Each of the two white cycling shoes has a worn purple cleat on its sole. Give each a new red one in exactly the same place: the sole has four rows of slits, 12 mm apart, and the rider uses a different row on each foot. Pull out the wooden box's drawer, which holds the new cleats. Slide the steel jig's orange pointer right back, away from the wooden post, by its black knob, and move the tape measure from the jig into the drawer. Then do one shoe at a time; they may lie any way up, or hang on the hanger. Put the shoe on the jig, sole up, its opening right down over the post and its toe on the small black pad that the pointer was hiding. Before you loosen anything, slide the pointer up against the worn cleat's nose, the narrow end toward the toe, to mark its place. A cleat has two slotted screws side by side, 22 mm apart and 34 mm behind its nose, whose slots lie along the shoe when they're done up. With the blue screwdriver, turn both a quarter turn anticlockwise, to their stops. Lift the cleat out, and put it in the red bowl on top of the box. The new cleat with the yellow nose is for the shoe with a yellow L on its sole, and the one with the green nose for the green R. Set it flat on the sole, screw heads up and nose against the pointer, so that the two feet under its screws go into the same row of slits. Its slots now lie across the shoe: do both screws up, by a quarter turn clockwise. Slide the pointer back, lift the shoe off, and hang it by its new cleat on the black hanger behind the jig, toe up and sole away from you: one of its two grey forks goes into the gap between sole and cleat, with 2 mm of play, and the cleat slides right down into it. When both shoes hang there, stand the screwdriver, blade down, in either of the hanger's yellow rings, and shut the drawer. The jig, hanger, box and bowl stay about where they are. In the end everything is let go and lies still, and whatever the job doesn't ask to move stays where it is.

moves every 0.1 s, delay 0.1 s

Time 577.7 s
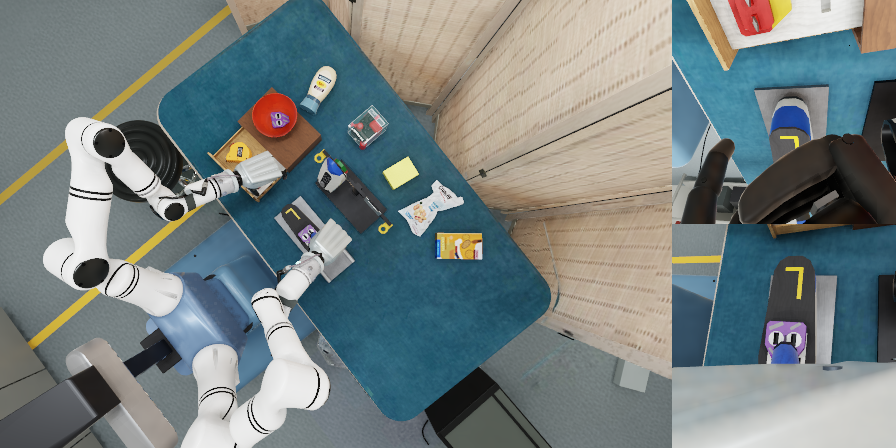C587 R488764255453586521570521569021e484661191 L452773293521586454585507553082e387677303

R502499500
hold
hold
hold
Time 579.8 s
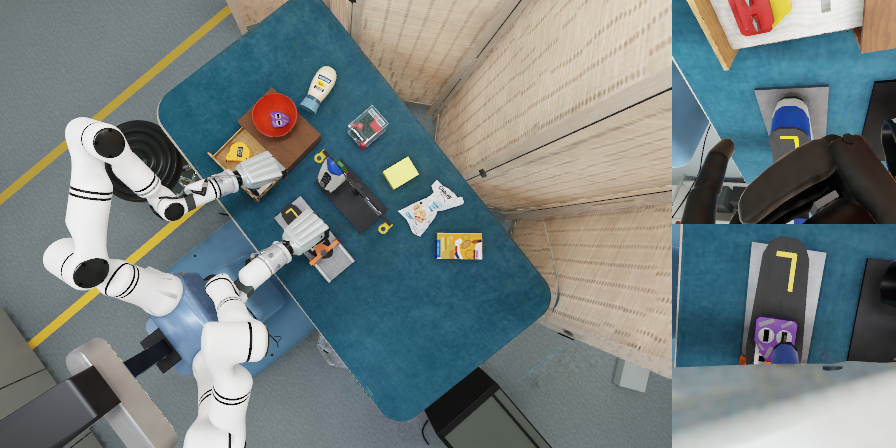C587 R480762259489599509568501573021e458664209 L452773293521586454585507553082e387677303

R500505499
R500505499
R500505499
R500506499
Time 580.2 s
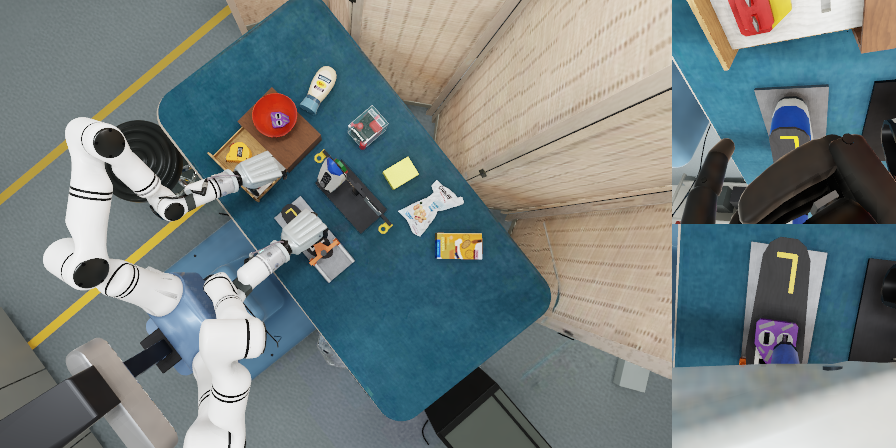C587 R480763259489599509568501573021e457666210 L452773293521586454585507553082e387677303

R500505499
R500505498
R499504497
R499504497
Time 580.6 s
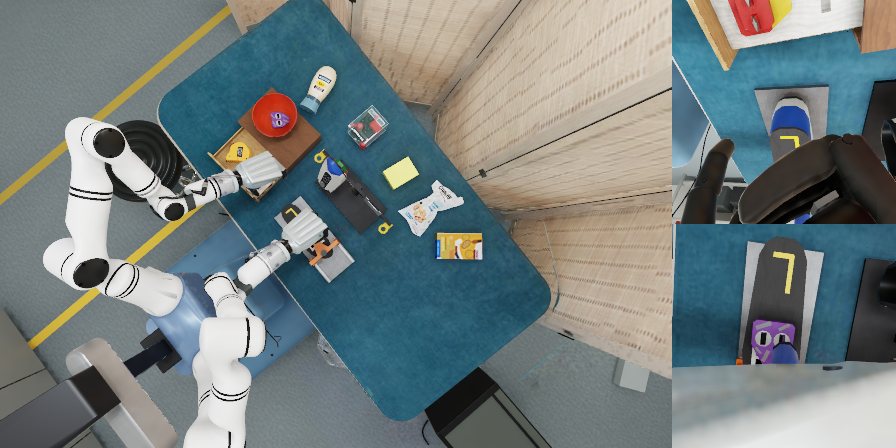C587 R480763260490599510569499573021e457666211 L452773293521586454585507553082e387677303

R499504497
R499504497
R498504497
R498504497
R498504497
R499504497
R498504497
R498504497
R498504497
R499498498
R499493498
R500494504492500503490
R501496512486500504490
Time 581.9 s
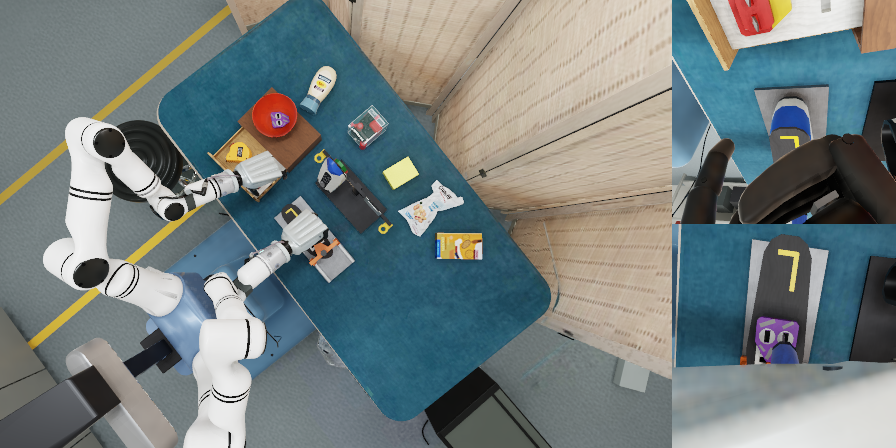C587 R480763258489599505568504573021e457665210 L452773293521586454585507553082e387677303

R501497519487501506490
R501498517489502505490
R501498514492502504490
R500499509497502503490
